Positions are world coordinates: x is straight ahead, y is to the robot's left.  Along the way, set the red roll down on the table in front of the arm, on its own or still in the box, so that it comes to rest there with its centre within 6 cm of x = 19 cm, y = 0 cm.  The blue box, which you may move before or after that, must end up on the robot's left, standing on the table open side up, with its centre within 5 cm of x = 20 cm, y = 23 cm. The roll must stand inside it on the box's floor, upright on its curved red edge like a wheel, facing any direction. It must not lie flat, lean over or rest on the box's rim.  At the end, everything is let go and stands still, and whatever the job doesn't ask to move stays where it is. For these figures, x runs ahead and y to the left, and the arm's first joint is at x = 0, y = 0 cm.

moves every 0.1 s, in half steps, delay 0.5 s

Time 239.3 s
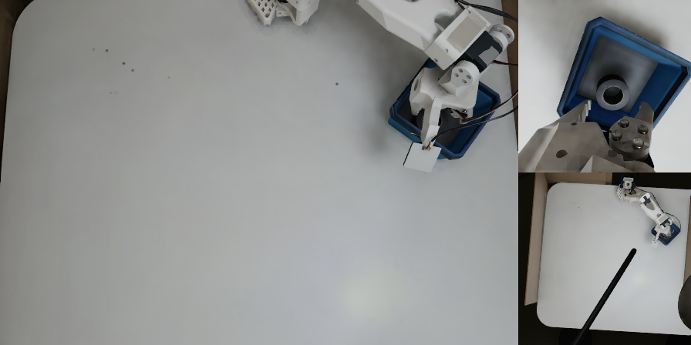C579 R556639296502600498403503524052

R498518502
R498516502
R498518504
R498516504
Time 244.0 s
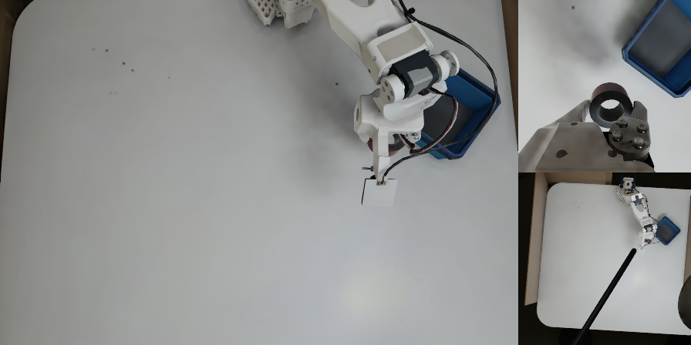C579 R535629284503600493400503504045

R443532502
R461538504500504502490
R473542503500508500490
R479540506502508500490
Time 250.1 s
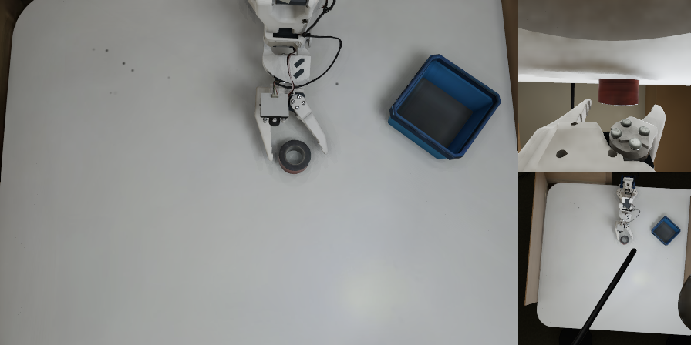C579 R507643281496534406400498503064

R515506496498494498493
R513502495496494498500
R511498495496496498473
R509498495498496500473
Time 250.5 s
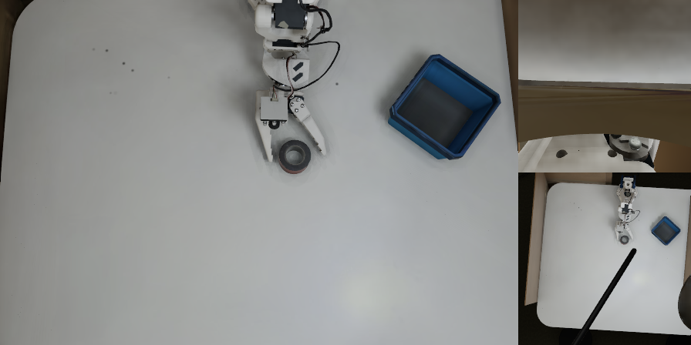C579 R507646281496534406400498503063

R507498495498496500481
R507498495498496500485
R506498497498496498485
R506498497498498500485
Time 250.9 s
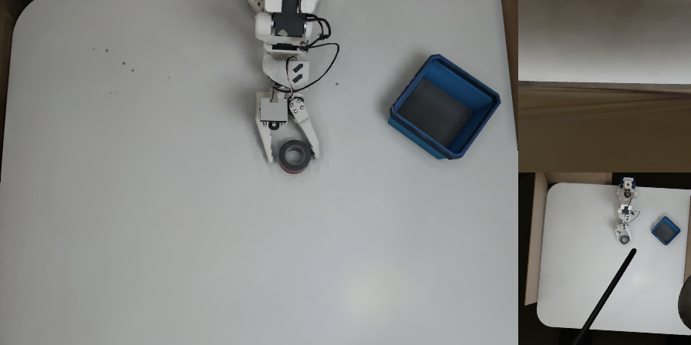C579 R507647281496534406400498503051

R504498498
hold
hold
hold
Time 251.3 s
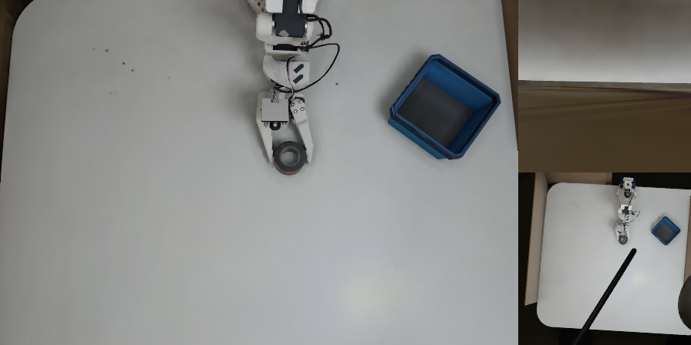C579 R508646281497533406400498502043

R504480500508498499490
R510460499518496500490
R526452503524488503490
R538456504528482503490
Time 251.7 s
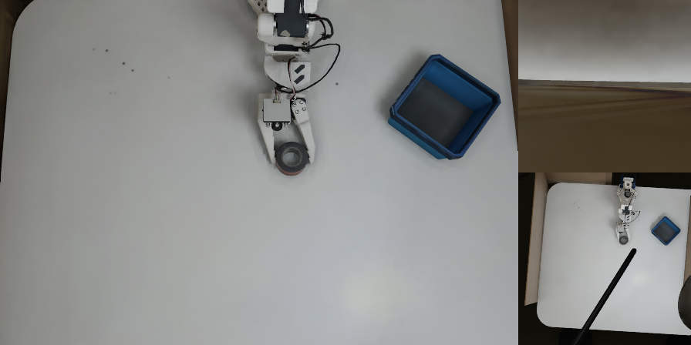C579 R508646280498533405400498501043

R548460505528478503490
R550464506526476503490
R552466504524476505490
R552466504522476504490
R551468508523474507490
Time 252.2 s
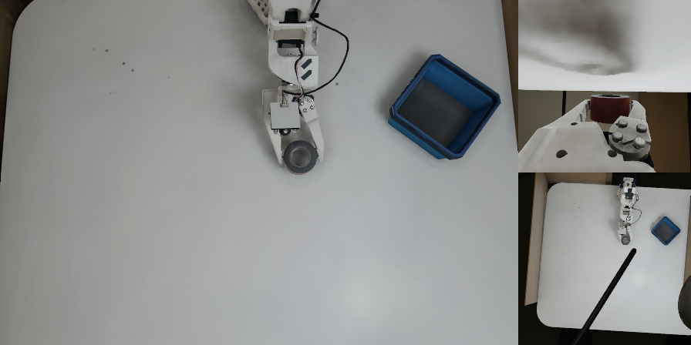C579 R512639280503546411400498496043

R551470510523474509490
R551474514523476509490
R549482516525476511490
R548488520525474513490
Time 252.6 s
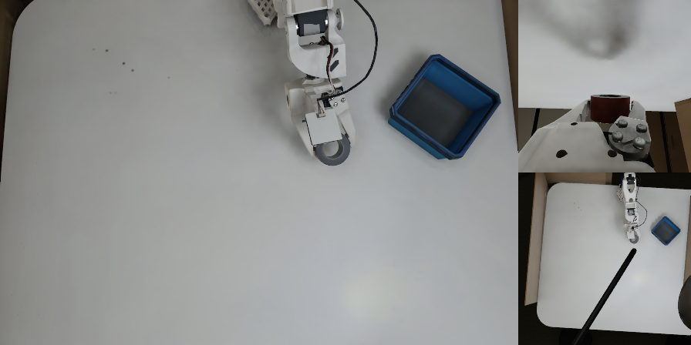C579 R522634282515565426402499480043

R548488522523474513490
R548494524524474515490
R547496526524474515490
R545500529522474517490
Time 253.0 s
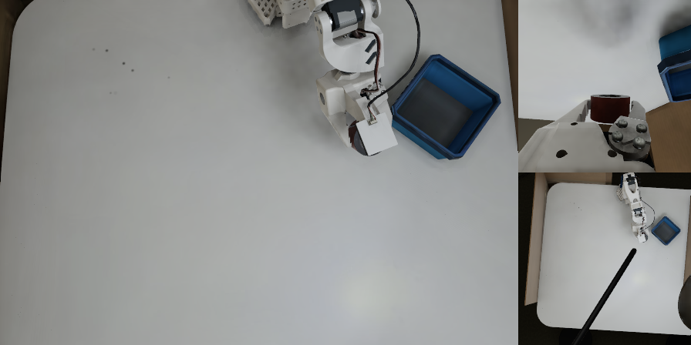C579 R532629284523578442407500463043

R545500531520474516490
R539502531520476516490
R531500526517480514490
R524500521513484512490
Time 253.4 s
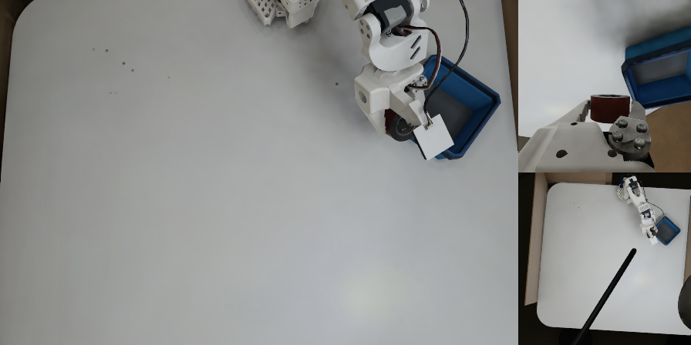C579 R542627289523590462415500447043

R515500512505490507490
R511500511506492505490
R511502513507492507490
R513502514507490507490
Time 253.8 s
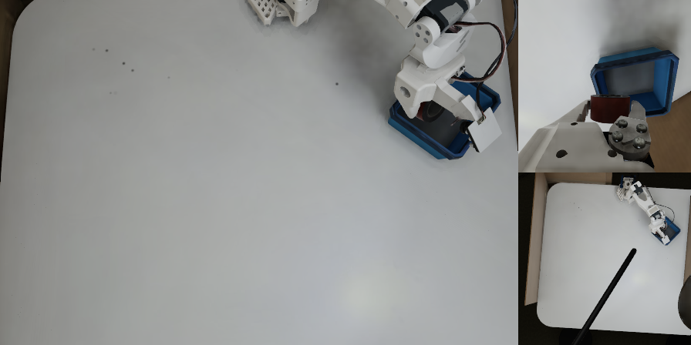C579 R551627295518596480425500434043

R509500511505492507490
R509500511505492507490
R509502511505492507490
R509502511505492507490
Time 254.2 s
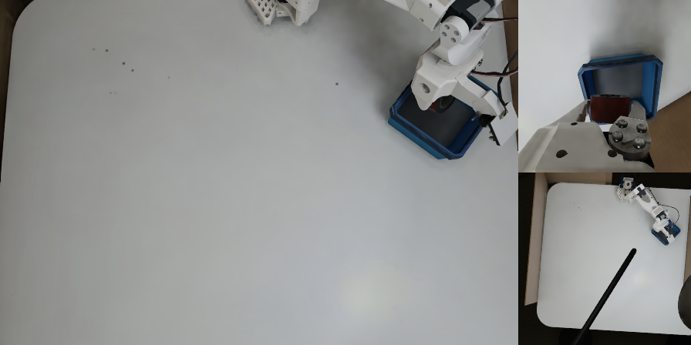C579 R554627298514598486429500429043

R503500506504496504490
hold
hold
hold
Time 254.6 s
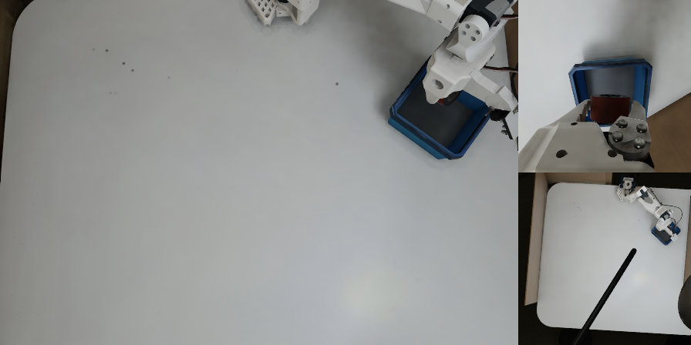C579 R556627300510599491433500426043

R498518502505498507490
R498534500509498511490
R498546500513498514490
R500544498511498513490
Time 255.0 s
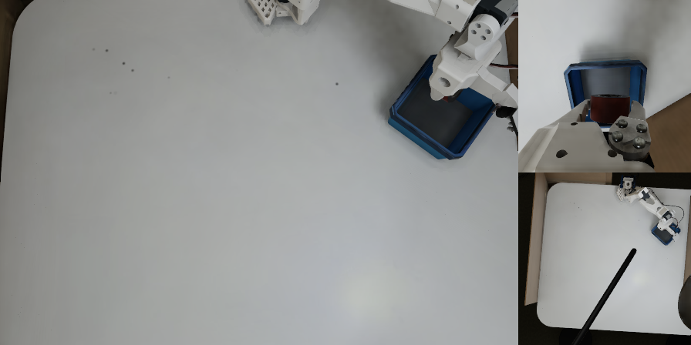C579 R557627301508599493435500424043

R500530498507500509490
R500524498504500504490
R498524500505500507490
R498524500505500507490
R500520498504500504490
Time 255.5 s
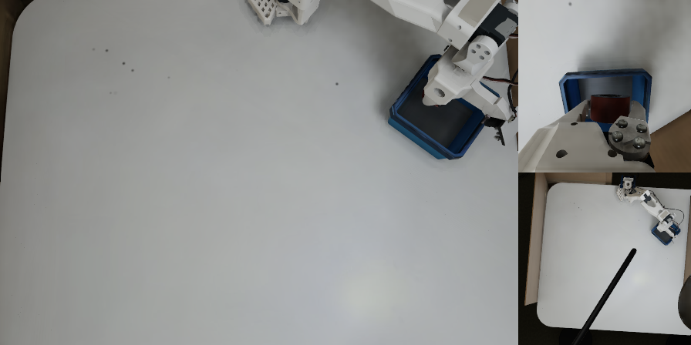C579 R557634302500600500435500424043

R500512498
R500512498502500502490
R500512498
R498514498502500502490
